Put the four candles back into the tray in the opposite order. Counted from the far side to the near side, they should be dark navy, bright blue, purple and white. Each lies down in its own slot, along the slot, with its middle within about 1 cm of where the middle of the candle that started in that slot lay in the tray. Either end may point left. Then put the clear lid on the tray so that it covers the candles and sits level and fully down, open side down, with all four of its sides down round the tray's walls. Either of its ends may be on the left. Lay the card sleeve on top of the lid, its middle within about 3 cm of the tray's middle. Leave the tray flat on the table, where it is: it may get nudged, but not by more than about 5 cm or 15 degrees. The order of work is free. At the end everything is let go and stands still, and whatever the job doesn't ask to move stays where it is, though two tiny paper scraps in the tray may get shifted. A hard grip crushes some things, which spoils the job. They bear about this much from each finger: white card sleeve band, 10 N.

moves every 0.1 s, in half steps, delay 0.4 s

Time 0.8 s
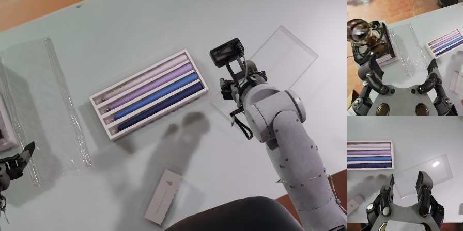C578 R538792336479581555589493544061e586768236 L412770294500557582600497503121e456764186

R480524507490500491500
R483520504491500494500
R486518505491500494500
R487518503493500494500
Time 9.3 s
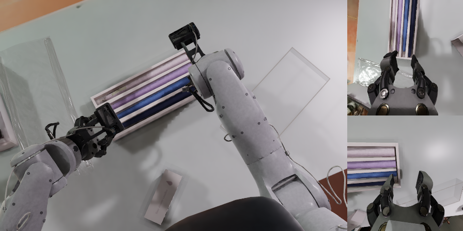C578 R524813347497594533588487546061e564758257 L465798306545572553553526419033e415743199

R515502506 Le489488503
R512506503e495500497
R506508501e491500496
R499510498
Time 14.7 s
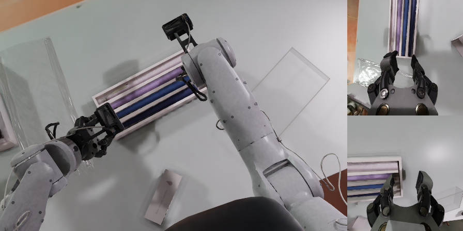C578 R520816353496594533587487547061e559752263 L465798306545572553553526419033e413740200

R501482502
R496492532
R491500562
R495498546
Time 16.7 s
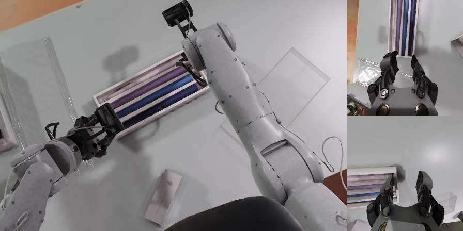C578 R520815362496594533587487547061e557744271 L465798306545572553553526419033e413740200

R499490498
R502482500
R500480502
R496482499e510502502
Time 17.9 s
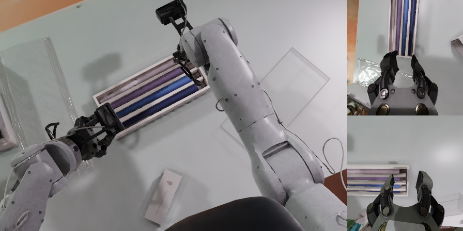C578 R513809358484595527588501548061e558745271 L465798306545572553553526419033e413740200

R501492438483498512500
R503496453487500511500
R505496454487500511500
R503492437482498514500
R503496453487500511500
R503496453485500511500
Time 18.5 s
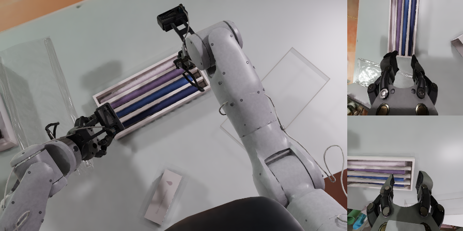C578 R513808351479596519587509548061e559749267 L465798306545572553553526419033e413740200

R501490436480498514500
R528502453487496501500e618498531
R535510484514454493500e572490524
R514504501534414496500
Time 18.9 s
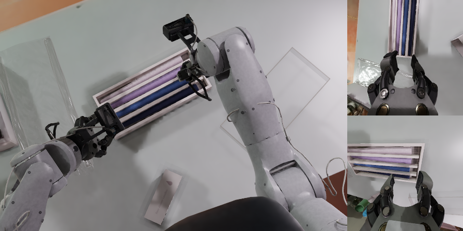C578 R512806341469595509585524547061e563753264 L465798306545572553553526419033e413740200

R505500503538404497500
R505500503536404496500
R505500503536404496500e543466533
R505500503536404496500e547460536
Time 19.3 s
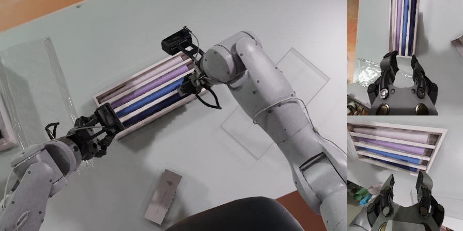C578 R513806333465594500571527565061e580752269 L465798306545572553553526419033e413740200

R515502506538402495500
R509500504538402497500
R506500499536404496500
R523502506544392490500e534344580
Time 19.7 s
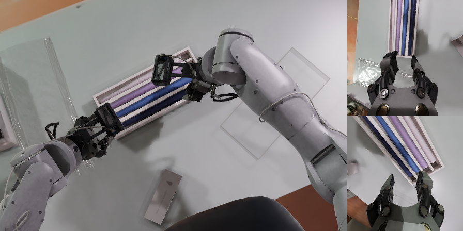C578 R512806333464593500507503600061e587747274 L465798306545572553553526419033e413740200

R533504506546378489500e515356565 L522512512
R533506500548364489500e500368551 L544524523
R537508493547358487500e490380541 L559530527
R542510488546356482500e484396531 L561532529500498498500
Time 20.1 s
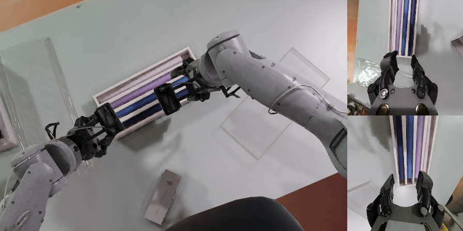C578 R509805333463593501451479584061e594734283 L465798306545572553553526419033e413740200

R545510484535382482500e485422521 L548526524
R539508491531406483500e486444513 L543522519
R518502500525434492500 L536520521
R501498496517448498500 L537518517
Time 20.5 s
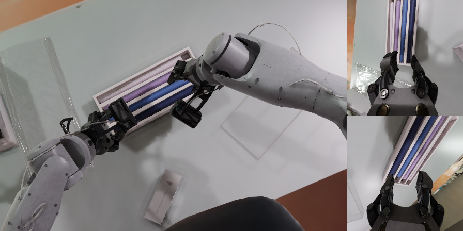C578 R508805335461592505414462533061e594717291 L473802311545572553554526420033e418744204

R501500496513458497500 L530514513
R502502499509478498500 L517508508
R502508500502494499500 L513506507
R500514498 L512508509
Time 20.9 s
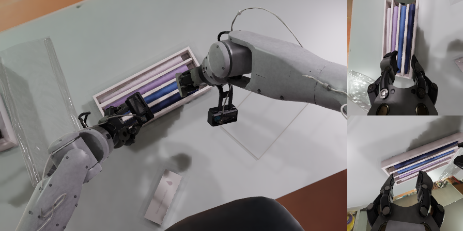C578 R513805333466594502411469468061e592707294 L481807315545572553554526420033e424747209

R501516496 L517508508
R503514497 L515506508
R502514499 L513506505
R502514499 L513506507502498500500
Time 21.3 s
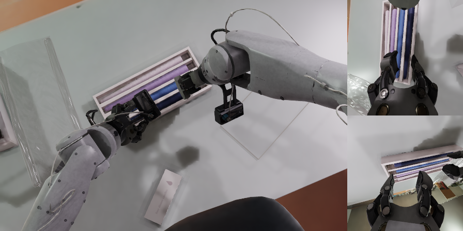C578 R513806333467594502416471454061e591706294 L484809317545572553554526420033e427748212

R501514496 L513506507
R501510496 L512504503
R501508496 L506504499
R502506499
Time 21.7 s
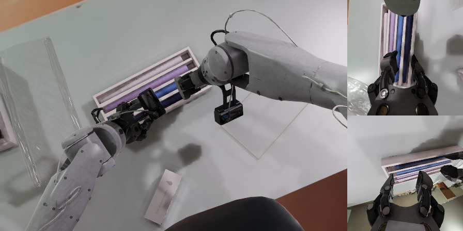C578 R513808333467594501416471454061e590707294 L487810318545571554554526420033e429749213

R502504499
R502504499
R501504496
hold
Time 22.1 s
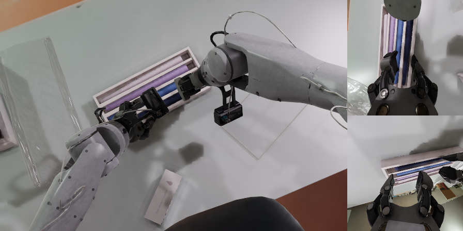C578 R513809333467594501416471454061e589708294 L488811319544571554555526421033e430750214

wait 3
R501508502 L499502504
R503516505502502500500 L500506508500502500500
R503516505 L500506508
R502514500 L499504504
R501510502 L500502502
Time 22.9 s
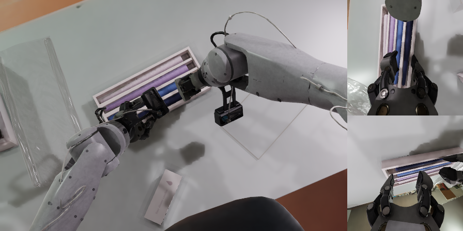C578 R513810333467594501416471454061e589708294 L488811319544571554555526421033e430750214

R501510502 L500502502
R501508502 L500504502
R500508502 L500504502
R500506502 L500504502
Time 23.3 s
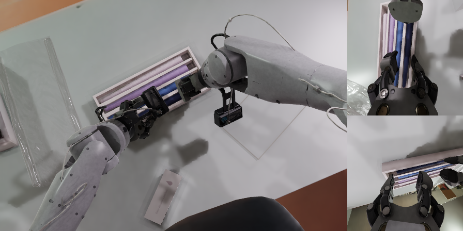C578 R513813333467594502416472454061e589710294 L488812320545571554554526420033e431750215

R500504502 L500506500
R496502499 L498508500
R492500498 L499510498
R489500495 L497510497
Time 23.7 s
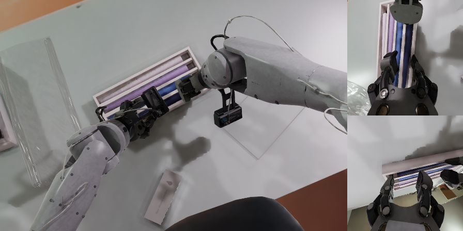C578 R513814333467594502416472454061e588711293 L489813320545571554554526420033e431750215

R487500495 L497510495
R487498495 L497510495
R487498495 L497510495
R487498495 L495510495
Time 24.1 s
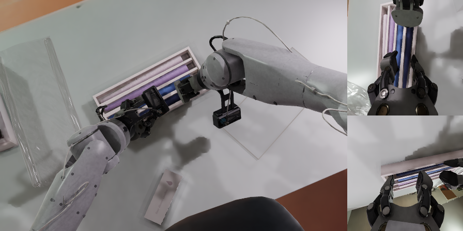C578 R512815333467594502416472454061e587711293 L489813320546570555554527420033e431750215

R487498495 L495510495
R493498496 L495510495
R493498496 L497510495
R493498496 L495510495
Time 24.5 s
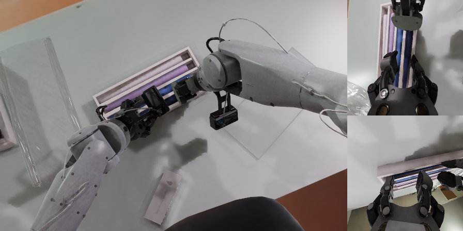C578 R511815332468595502415472454061e586711293 L489813321546570555554527420033e431750215

R493498496 L495510495
R493498496 L495510495
R493498496 L495510495
R493498496 L495510495
R493498496 L495508495
R491496496 L495508495
R487494493 L495510495
R487496493 L495510495
R489496493 L495508495
R489496493 L495508495
R489496493 L495510495
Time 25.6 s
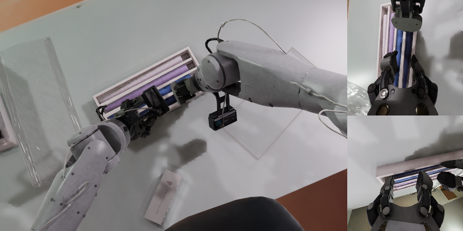C578 R510815332468595503415473455061e586711293 L489813321546570555554527420033e431750215

R489496493 L495510495
R489496493 L495508495
R489496493 L495508495
R489496493 L495510495
R489490493 L495510495
R489484493 L495508495
R487472493 L495508495
R485466492 L495510495
R483460494 L495510495
R482458491 L495508495
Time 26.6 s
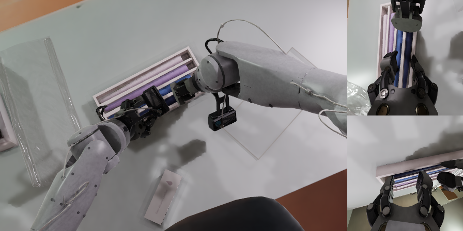C578 R510815331468595503415473455061e586711293 L489813321546570555554527420033e431750215

R480456489 L495508495
R481458487 L495510495
R479458487 L497510495
R479458487 L497510495
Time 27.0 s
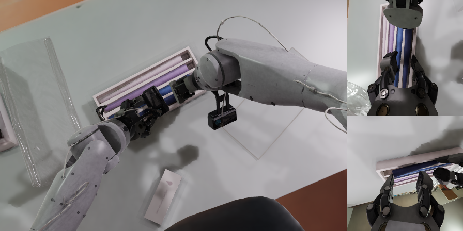C578 R510809331469595503415474455061e587708294 L489813321546570555554527420033e431750215

R477460484 L495510495
R478460482 L496510493
R483474484 L498510493
R487488486 L498510493
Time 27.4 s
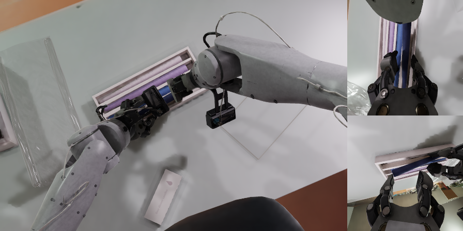C578 R508802331469595504415474455062e589704294 L489813321546570555554527420033e431750215

R491496487 L498510493
R490496489 L498510493
R490496489 L498510493
R490496489 L498510493
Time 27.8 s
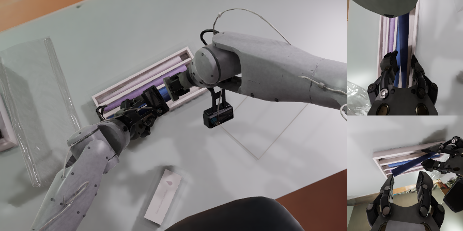C578 R506797330468595504415473455062e589701294 L489813321546570555554527421033e431750216

R490496489 L498510493
R490496489 L498510493
R490498489 L498510493498500501468
R488498489 L498510493498500501468
R492498492 L497506495498500501481
L497504497498500501483
L497504497498500501483
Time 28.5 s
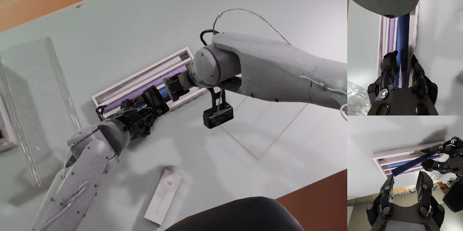C578 R506797329468595504415473455062e589701294 L489813321545570555554527420026e431750216

L497504497500502502483
L497504497
L497504497
L499504498
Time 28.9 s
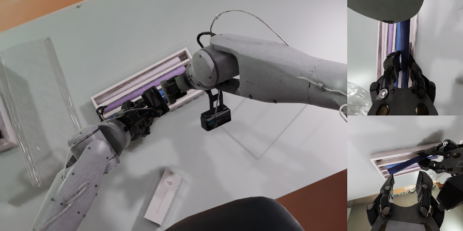C578 R504796328467594502416472454061e589701294 L489814320545571554554526420018e432750216

L499504498
R522492520 L504498501
R541484541 L509492504
R549482553 L513490505
R537488559508502502500 L517486508497500503490
R529496567511504505500 L520482509496500507490
